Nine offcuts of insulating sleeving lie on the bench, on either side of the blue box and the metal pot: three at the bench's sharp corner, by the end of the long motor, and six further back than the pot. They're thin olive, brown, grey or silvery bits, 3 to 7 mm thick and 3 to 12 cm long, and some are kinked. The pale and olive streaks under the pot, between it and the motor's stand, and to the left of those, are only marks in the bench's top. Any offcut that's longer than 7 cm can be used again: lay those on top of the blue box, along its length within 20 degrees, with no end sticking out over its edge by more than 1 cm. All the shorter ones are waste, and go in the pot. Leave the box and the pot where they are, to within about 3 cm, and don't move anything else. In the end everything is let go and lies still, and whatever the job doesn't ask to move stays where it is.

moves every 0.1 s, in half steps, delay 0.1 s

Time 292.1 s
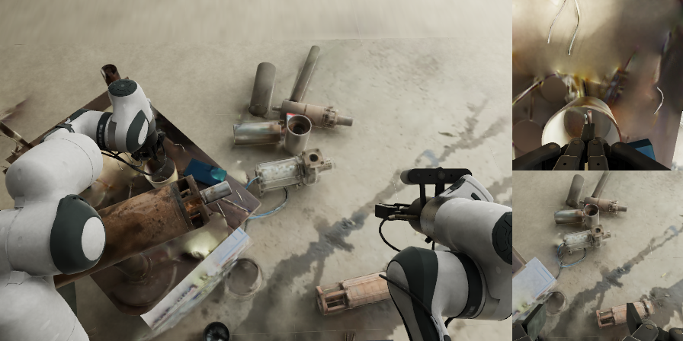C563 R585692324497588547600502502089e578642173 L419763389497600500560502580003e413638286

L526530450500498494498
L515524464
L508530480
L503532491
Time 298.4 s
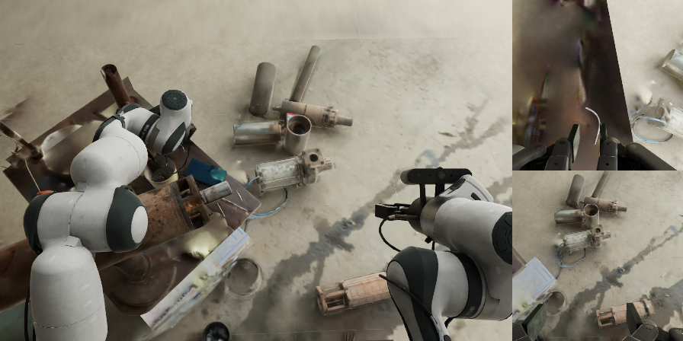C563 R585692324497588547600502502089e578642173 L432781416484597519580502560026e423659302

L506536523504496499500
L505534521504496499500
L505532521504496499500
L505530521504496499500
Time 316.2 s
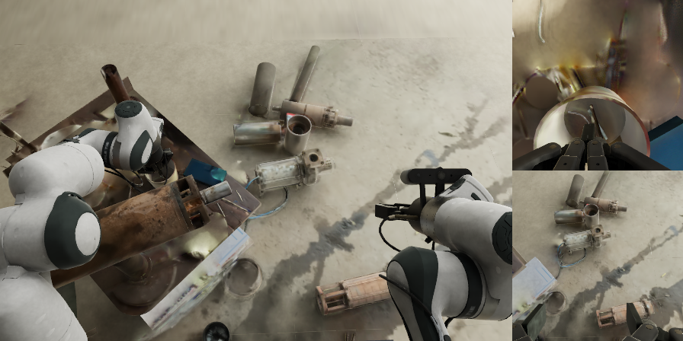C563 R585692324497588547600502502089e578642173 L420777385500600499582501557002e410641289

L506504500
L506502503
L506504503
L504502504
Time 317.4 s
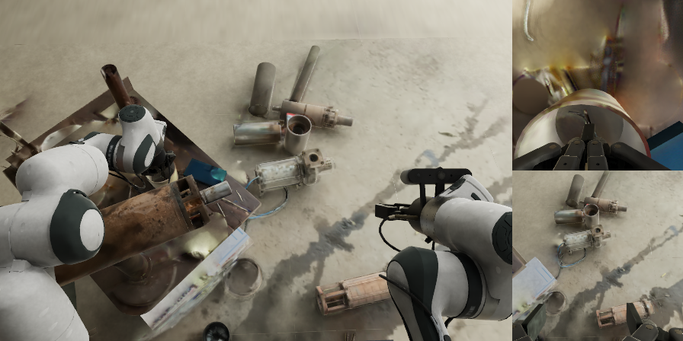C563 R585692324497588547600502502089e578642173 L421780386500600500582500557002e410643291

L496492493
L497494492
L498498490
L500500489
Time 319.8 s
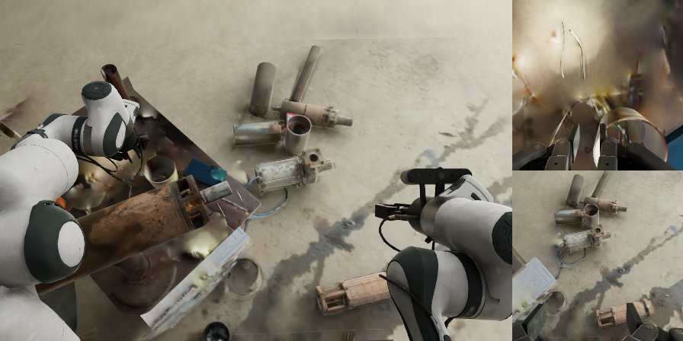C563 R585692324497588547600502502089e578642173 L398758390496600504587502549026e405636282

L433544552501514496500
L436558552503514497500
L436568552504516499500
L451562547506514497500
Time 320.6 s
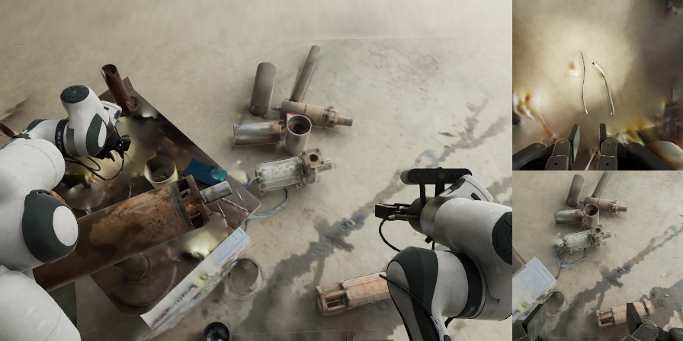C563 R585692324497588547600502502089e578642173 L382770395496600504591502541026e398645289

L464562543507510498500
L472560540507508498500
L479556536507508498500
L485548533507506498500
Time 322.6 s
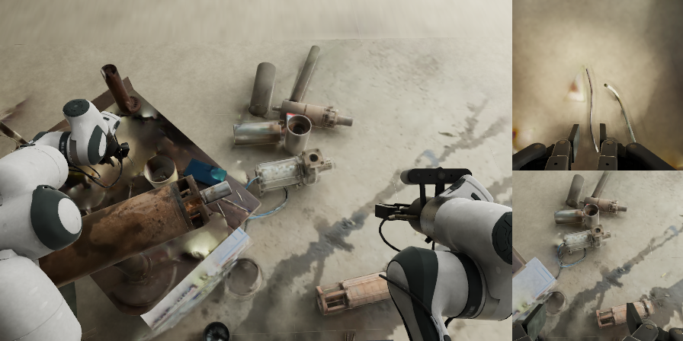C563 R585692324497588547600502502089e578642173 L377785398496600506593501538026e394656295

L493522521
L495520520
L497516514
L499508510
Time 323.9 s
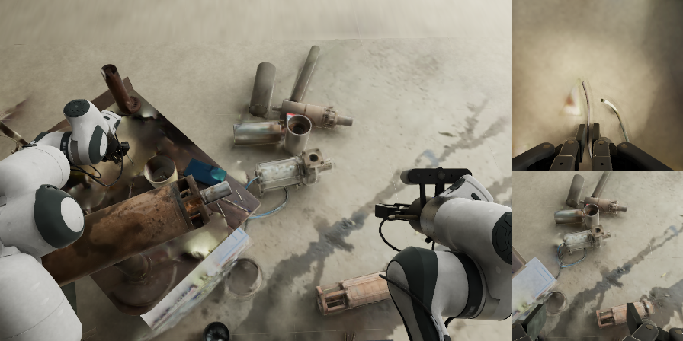C563 R585692324497588547600502502089e578642173 L377787402497600508593500536004e393659297

L497506492
L496506490
L496506490
L497506492
L497506492
L497506492
L497474492
L497442492499498499497
L504396490499490499497
L511350489499482499497
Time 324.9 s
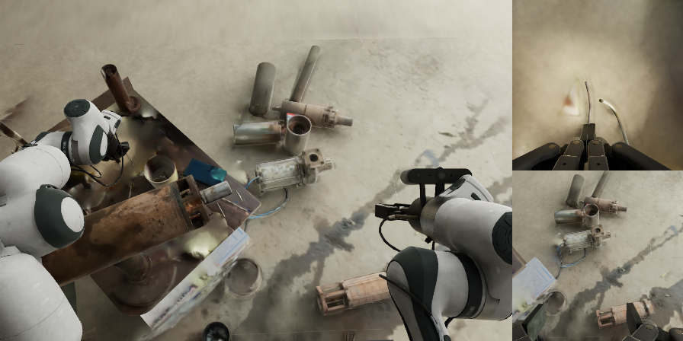C563 R585692324497588547600502502089e578642173 L376784403497600509593500538004e395656295

L548332482497476500497
L549362475497480500497
L579376465494480500497
L593416459494480500497
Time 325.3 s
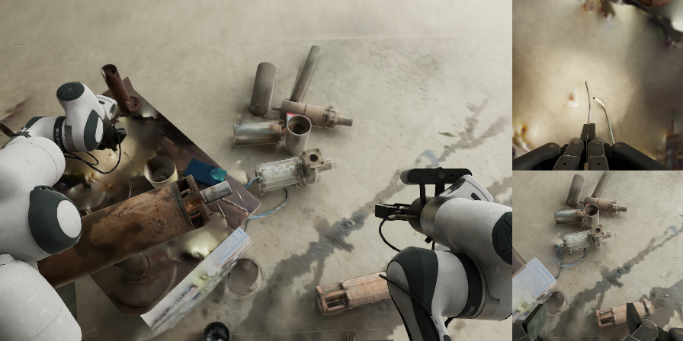C563 R585692324497588547600502502089e578642173 L381767405496599510590499545004e398650292

L603440457494478497497
L608456457496480499497
L581464459496484499497
L577466461496484499497
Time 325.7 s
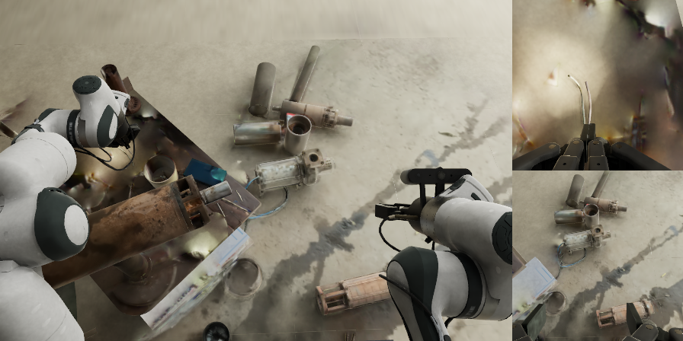C563 R585692324497588547600502502089e578642173 L396763403496600509586499551004e404645290

L577468463497482500497
L587468465497480500497
L576468468497484500497
L579468468499484501497
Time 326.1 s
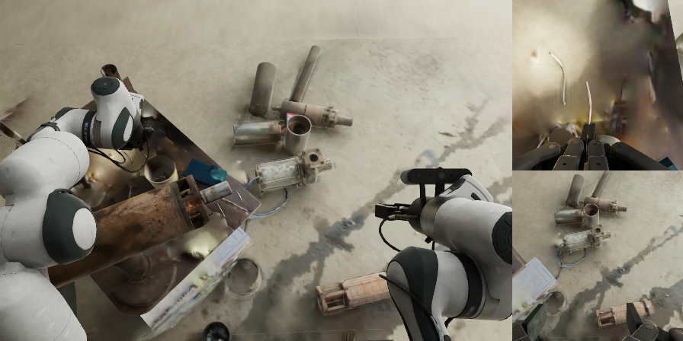C563 R585692324497588547600502502089e578642173 L408763401496600507582499557004e408643290

L580466469499482501497
L587466468499480501497
L567466471500484503497
L572468469499484504497
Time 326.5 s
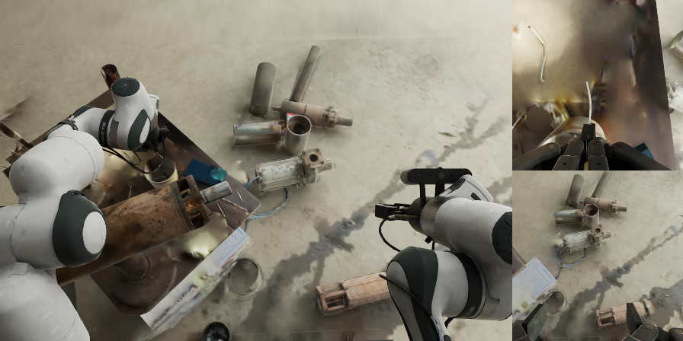C563 R585692324497588547600502502089e578642173 L422763400496600507578499563004e413642290

L572468469499482504497
L580468469499480504497
L559468471499484504497
L560468469499486504497
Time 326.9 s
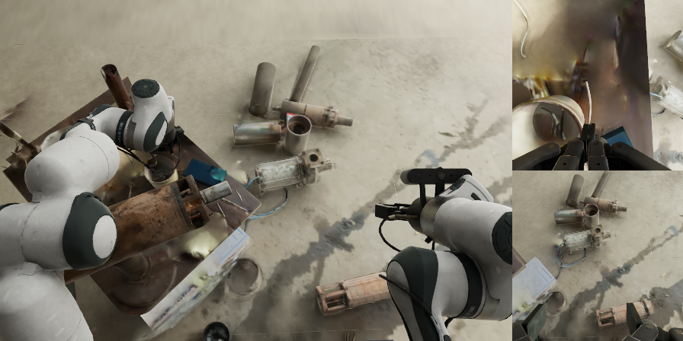C563 R585692324497588547600502502089e578642173 L433763399496600507574498567004e417641290

L560470469497484506497
L563470469497482506497
L572482469497482506497
L575492472499482507497
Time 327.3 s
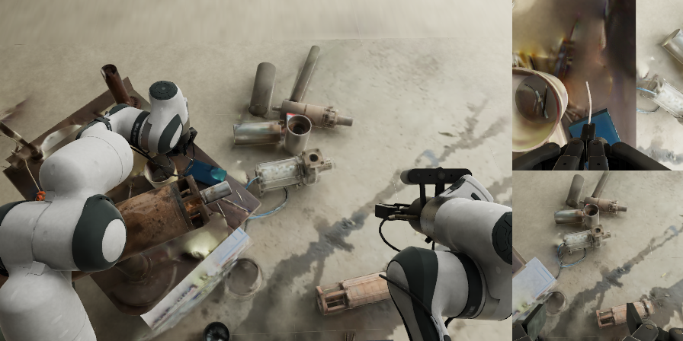C563 R585692324497588547600502502089e578642173 L446764397496600506569498573004e422642290

L556494476499484507497
L549512481499484507497
L544528484497484506497
L527522490499486504497
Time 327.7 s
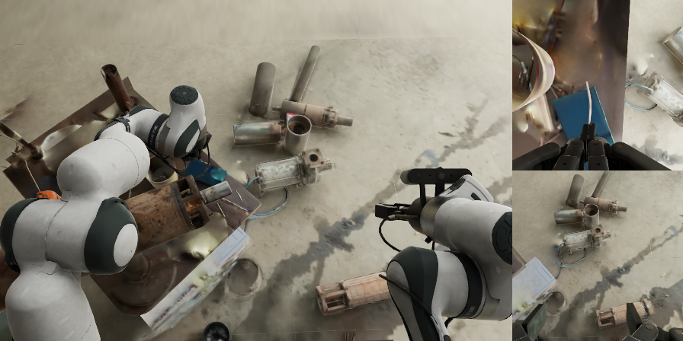C563 R585692324497588547600502502089e578642173 L455767394495600505564500576004e426643291

L523528497501488504497
L517528505504488504497
L513522510504488504497
L510520510503490503497
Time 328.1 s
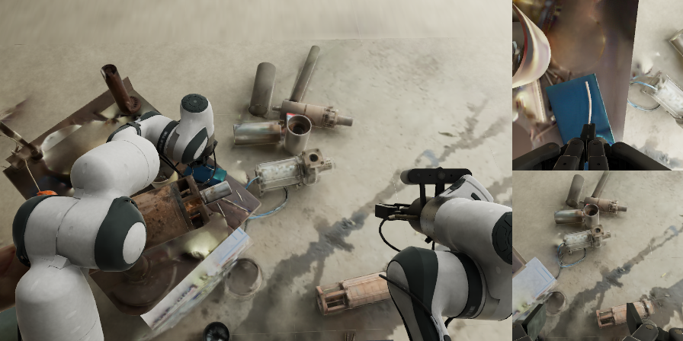C563 R585692324497588547600502502089e578642173 L458774392494600503561501579004e428645293

L507516513503494503497
L503510514504494504497
L500506514504496504497
L502498513506496503497
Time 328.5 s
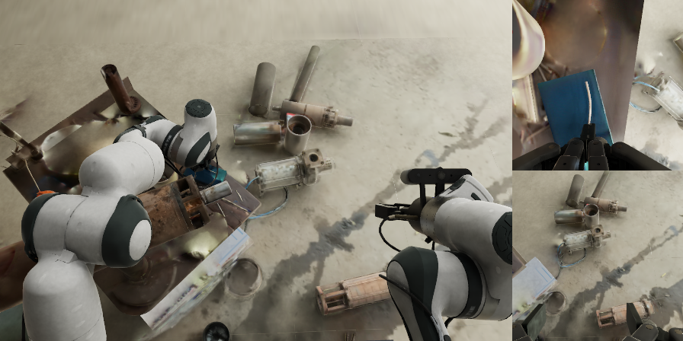C563 R585692324497588547600502502089e578642173 L459779392494600503559502580004e429648295

L502496513504496501497
L500496511
L500498511
L500500511
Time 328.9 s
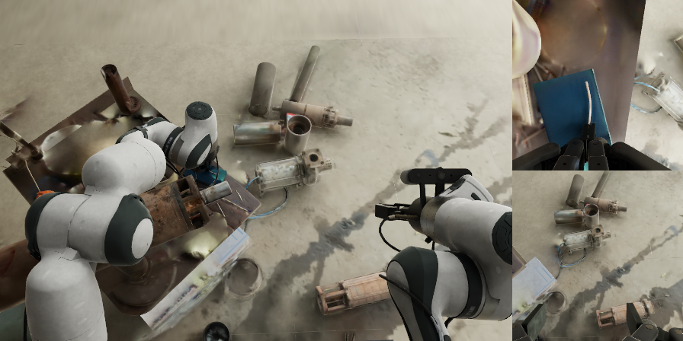C563 R585692324497588547600502502089e578642173 L459781392494600503559501581004e429649296

L500494511
L500492511
L499492510
L499492510
L499492510
L499492510
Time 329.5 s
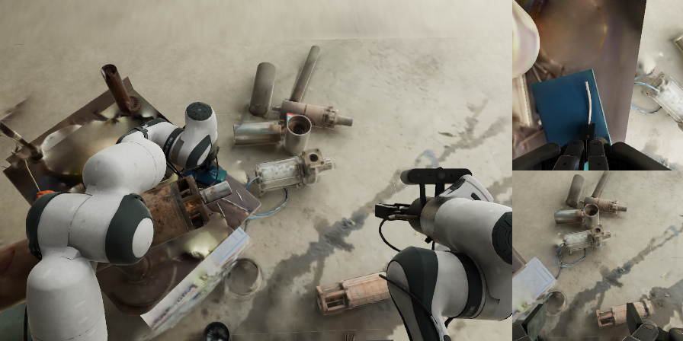C563 R585692324497588547600502502089e578642173 L459782392494600503559501581004e429650296

L500492508
L500492506
L501492504
L501492501
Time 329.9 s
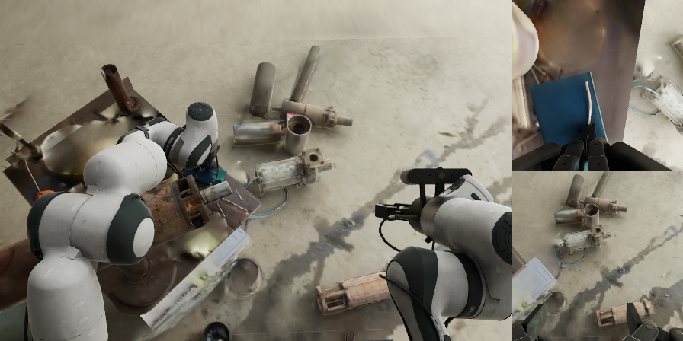C563 R585692324497588547600502502089e578642173 L459781393493600504558500582004e430650296

L500494500
L500496497
L499496496
L499496496
L499496496
L499496496
L499496496
L499496496
L499496496
L499496496
L499496496
L499498496
L499498496
L499500496
L497500494
L497500494499500501514
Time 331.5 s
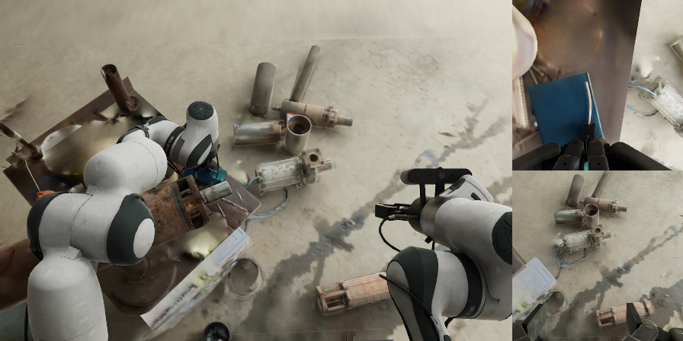C563 R585692324497588547600502502089e578642173 L459781394493600505558500582004e430650296

L499500496499500501508
L499500496499500501506
hold
L503478494
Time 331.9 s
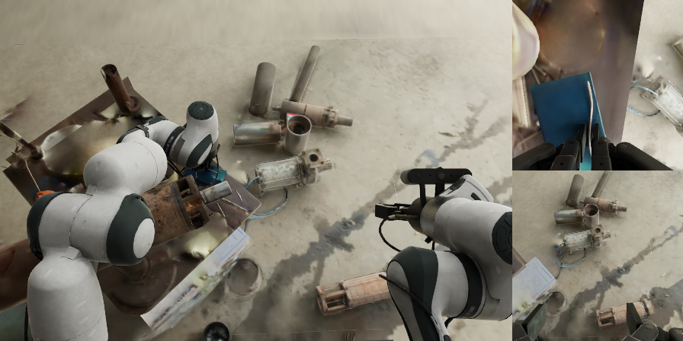C563 R585692324497588547600502502089e578642173 L459781393493600504558501582011e430649296

L506454491499502499500
L524456467488504486519
L541466440480508472519
L555482420471510461515
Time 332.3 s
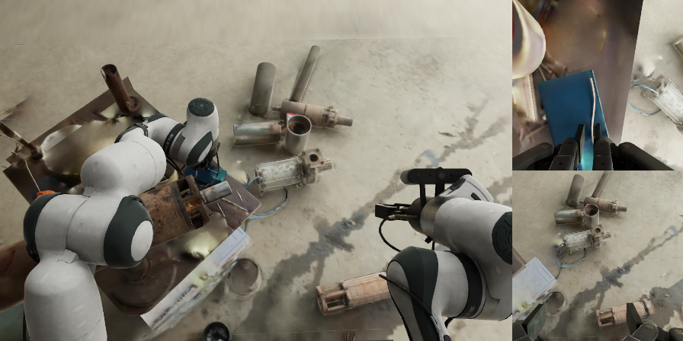C563 R585692324497588547600502502089e578642173 L463775388498600499559503581027e428647294

L557496413468512455506
L557500413465512452500
L560500416467512451500
L562498421467510451500
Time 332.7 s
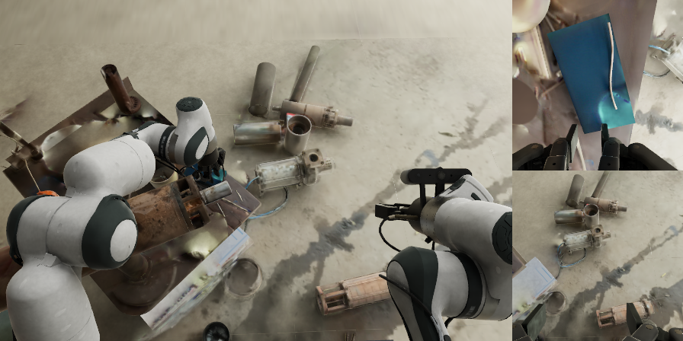C563 R585692324497588547600502502089e578642173 L469775376514597482563505577030e423645293

L567500428470510451500
L564512440471510452500
L560520450472508454500
L545520474482506463500
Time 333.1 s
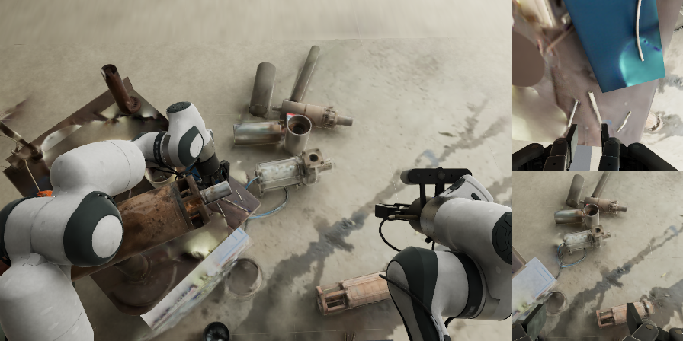C563 R585692324497588547600502502089e578642173 L476775362530589466568505573030e417647294

L537530494490502470500
L528532508493502476500
L527526515495500479500
L523524522498500482500
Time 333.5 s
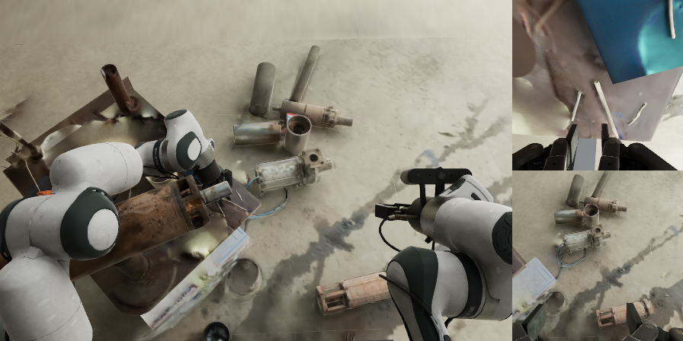C563 R585692324497588547600502502089e578642173 L478780358535585460570505572030e415651297

L522522527500498483500
L520520528500498486500
L519518529501498487500
L516518529501498487500
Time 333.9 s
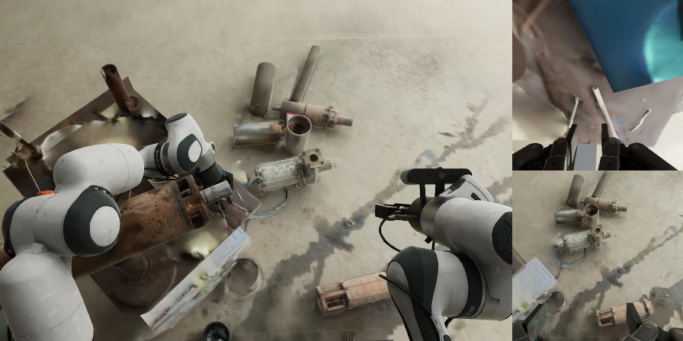C563 R585692324497588547600502502089e578642173 L479783357537583459570505571030e414653299

L516518529503498489500
L516516529503498489500
L513516529504498490500
L513516529504498490500
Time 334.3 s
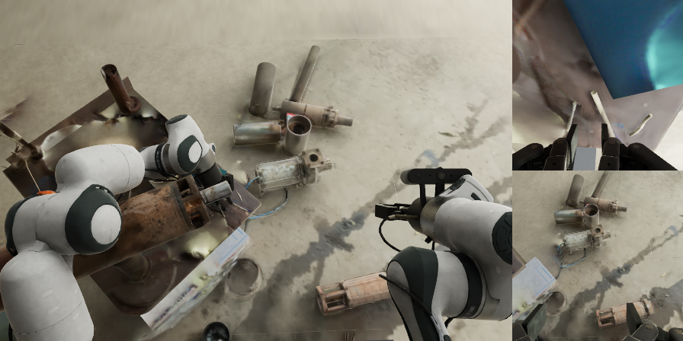C563 R585692324497588547600502502089e578642173 L479785357537583458570505572030e414655299

L512514531504498490500
L512516531504498490500
L512518531504498490500
L513518529504498490500
L513518529504498490500
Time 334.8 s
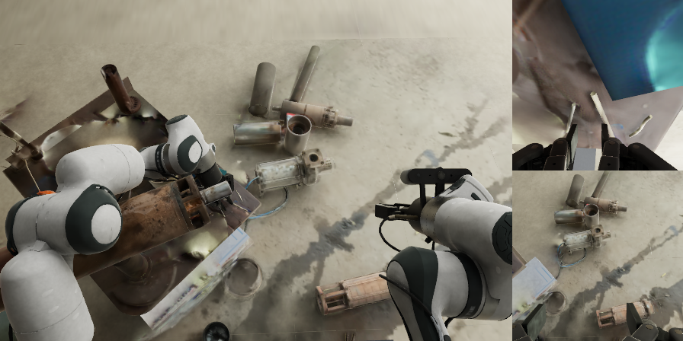C563 R585692324497588547600502502089e578642173 L479785357537583458570505572030e414655300

L513518529504498490500
L513518529504498490500
L513518529504498490500
L512518525504498490500
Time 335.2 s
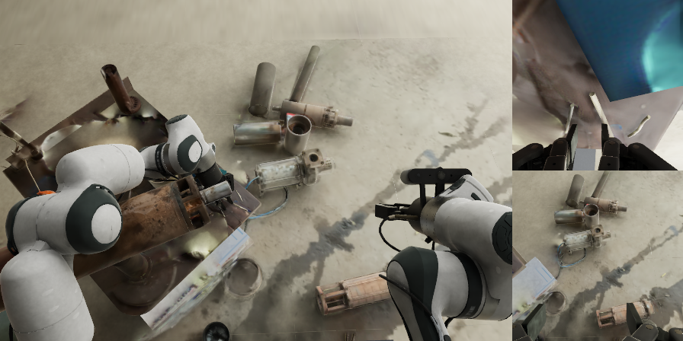C563 R585692324497588547600502502089e578642173 L479785358538583458570504571030e414656300

L510516521503498491500
L509514517503498494500
L509514514503496494500
L507514513503496494500
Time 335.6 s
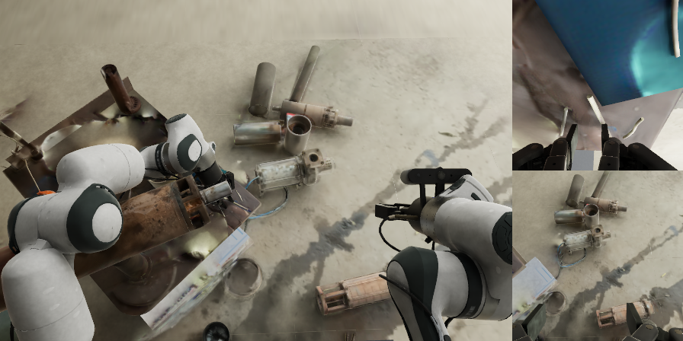C563 R585692324497588547600502502089e578642173 L480785359539582459570502571030e414657300

L507514513503498494500
L506502508
L503488503
L504484507
L507480513
L509482517
L510486521
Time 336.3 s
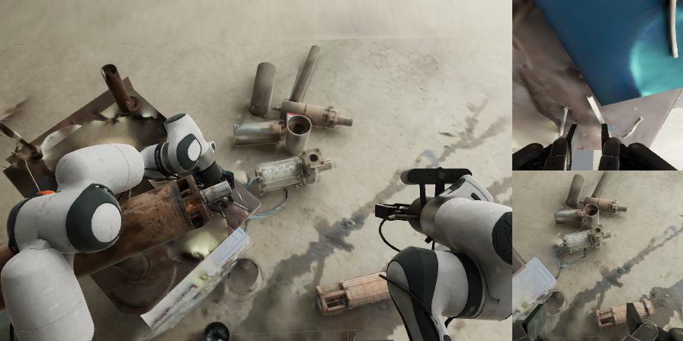C563 R585692324497588547600502502089e578642173 L480785360540582459570502571030e414657300

L510488518
L510490515
L509490511
L510492510
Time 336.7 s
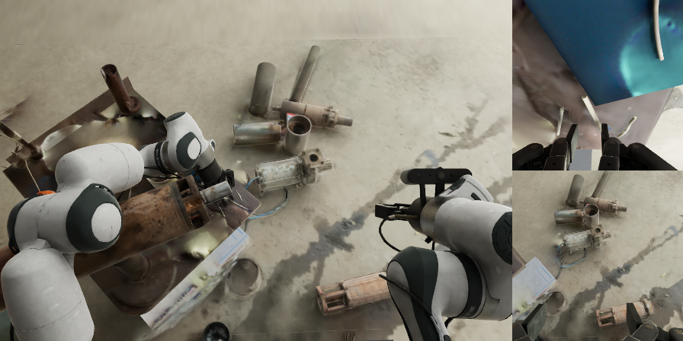C563 R585692324497588547600502502089e578642173 L480784361540582460570501572030e414657300

L509490508
L510490507
L509492506
L506494503
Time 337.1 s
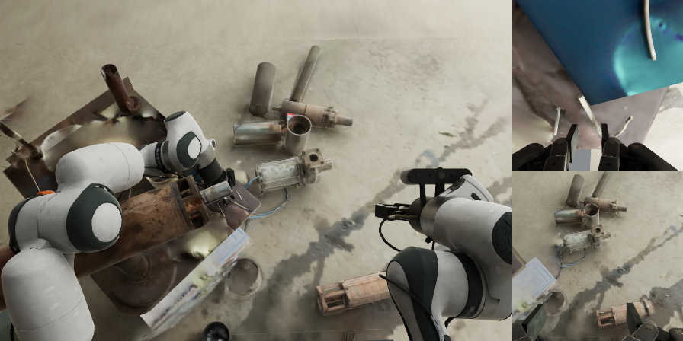C563 R585692324497588547600502502089e578642173 L481784363541582461570500572030e414657301

L503496500
hold
hold
hold
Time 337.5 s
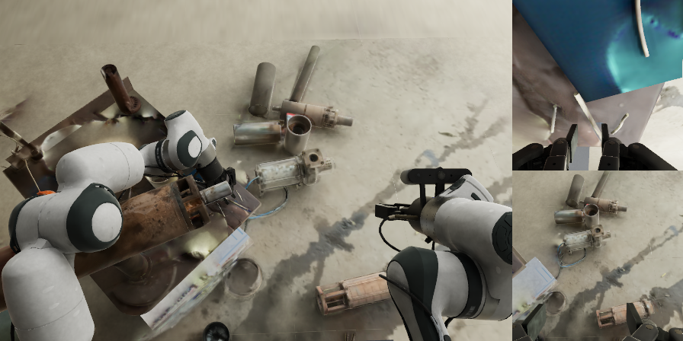C563 R585692324497588547600502502089e578642173 L481783363541582460569500572030e414658301

hold
L497504500
L496510501
L496514501
L499516501
L499516501
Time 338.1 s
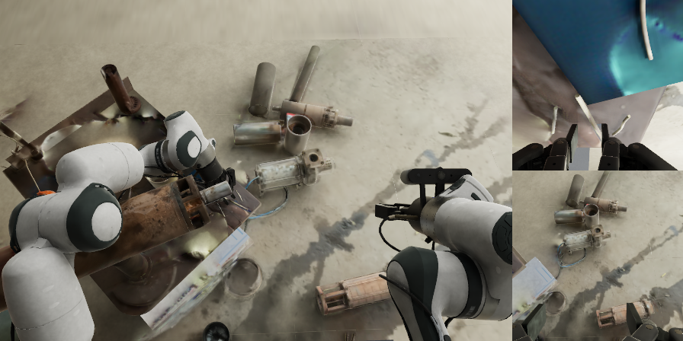C563 R585692324497588547600502502089e578642173 L481784362542581460569500572030e413658301

L497516503
L497514503
L496514504
L496512504
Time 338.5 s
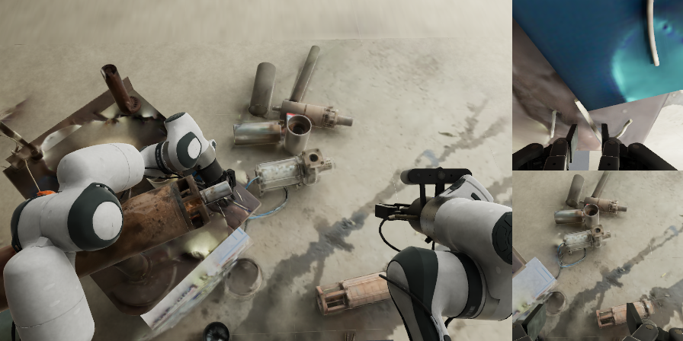C563 R585692324497588547600502502089e578642173 L481786362542581459569500572030e413659302

L496510507
L496508507
L494508506
L496508504
L496508504
L496508504
L496508504
L496508504
L496508504
L496510504
L494512503
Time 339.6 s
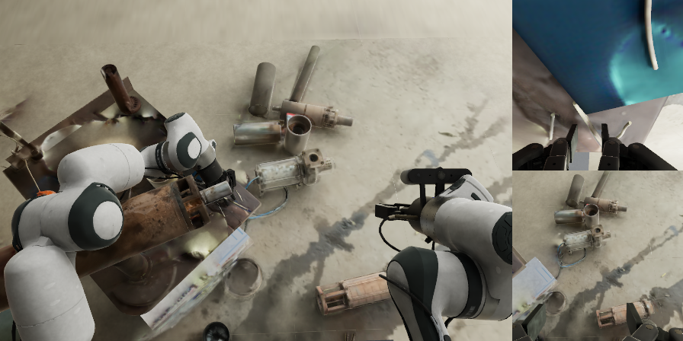C563 R585692324497588547600502502089e578642173 L481786362543581459569500572030e413660302

L496512501501500504470
L496512501501500504470
L494512500501500504474
L496512496500500503484
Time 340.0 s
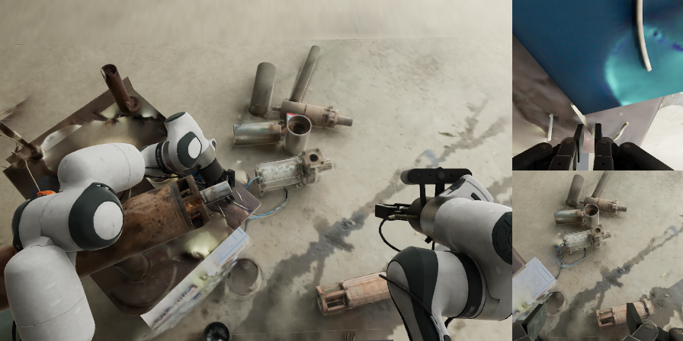C563 R585692324497588547600502502089e578642173 L481786364542582461569499572005e413660302

L496512493499500504494
L496512493
L496512493
L496512493
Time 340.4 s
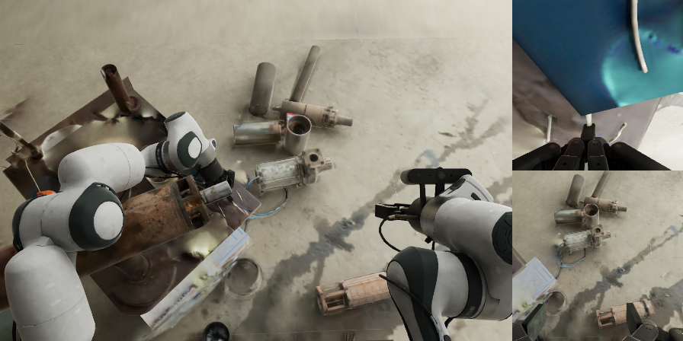C563 R585692324497588547600502502089e578642173 L481786364542582461569499572003e413658301

L496512493
L496512493
L496512493
L496512493
L496512493
L496512493
L496512493
L496512493
L496512493
L496512493
L496512493
L496512493
L496478493497498503498
L496444493499496504498
L486412500499480504498
L477382506500464506498
L454394516499454504498
L432418521500452503498
L431448514499458501498
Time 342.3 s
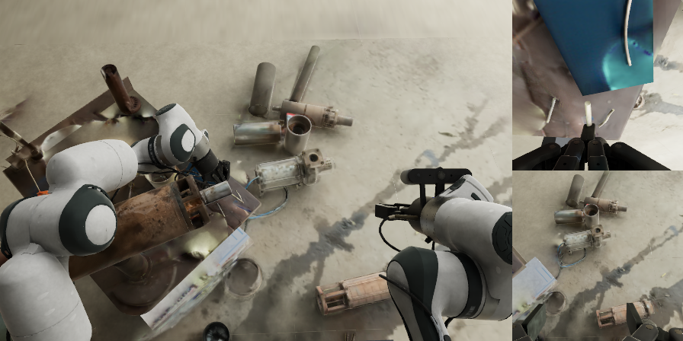C563 R585692324497588547600502502089e578642173 L477774370546584470556499583003e411652297

L430470518499462501498
L431482522496464501498
L451482516496472501498
L451480522497480500498
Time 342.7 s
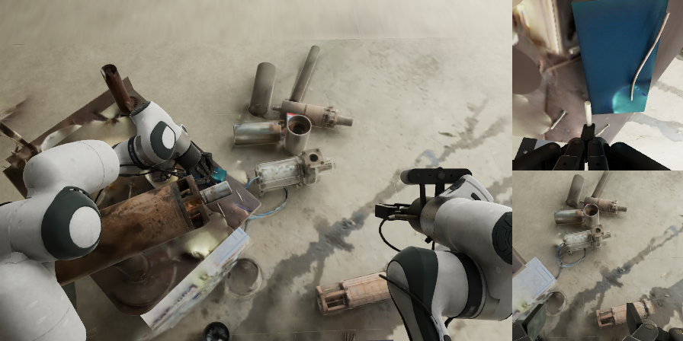C563 R585692324497588547600502502089e578642173 L464774376549584478542499591003e407649295

L451476528496488499498
L464474523497492497498
L465476525496494496498
L471482519494498494498
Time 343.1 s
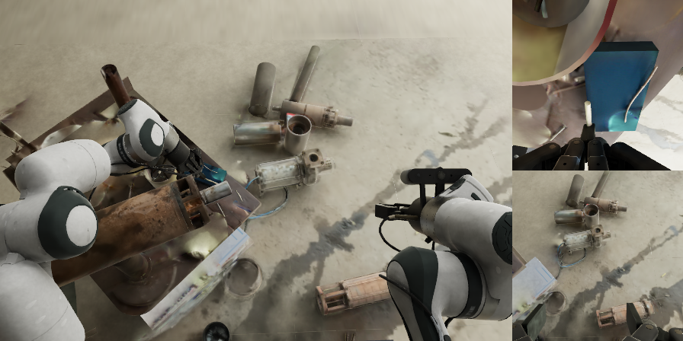C563 R585692324497588547600502502089e578642173 L457773380549585482537498593003e405649294

L478486514494498494498
L489500509494500494498
L499510501494502494498
L504514496494502494498
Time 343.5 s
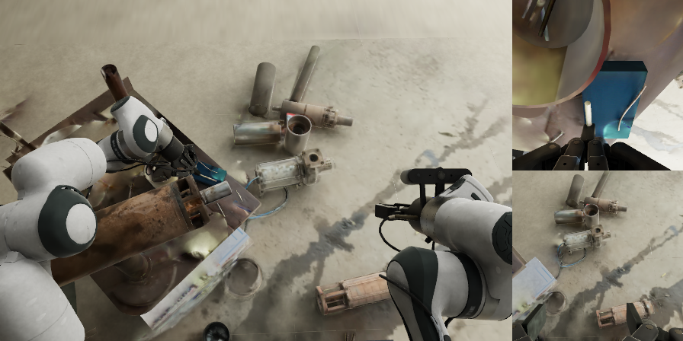C563 R585692324497588547600502502089e578642173 L453774383549585483536498593003e404651295

L506514494494502494498
L504504496496502496498
L504502499
L504502499
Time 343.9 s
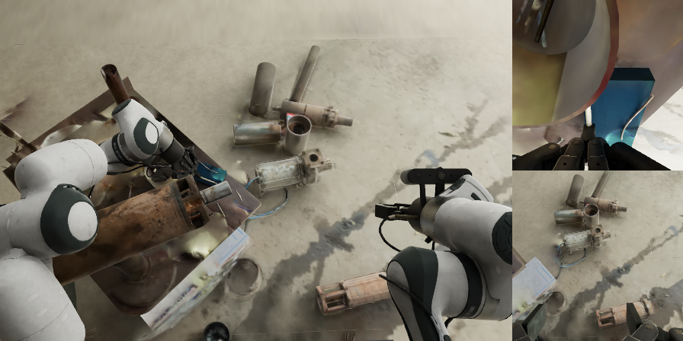C563 R585692324497588547600502502089e578642173 L453777382550585481536499593003e404653297

L506504500
L506506500
L506502500
L506498503
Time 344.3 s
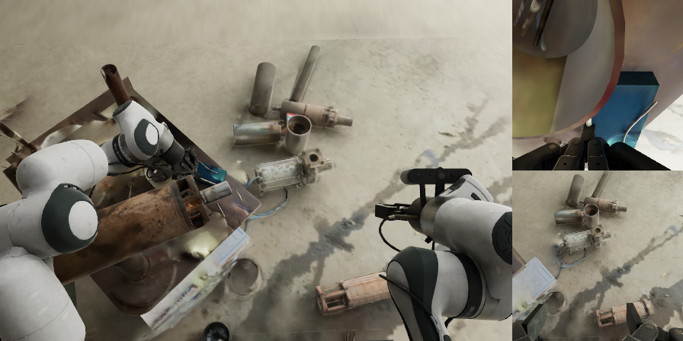C563 R585692324497588547600502502089e578642173 L453779382550584481537500593003e403654297

L506494503
L504492504
L506490503
L506492503
L506492503
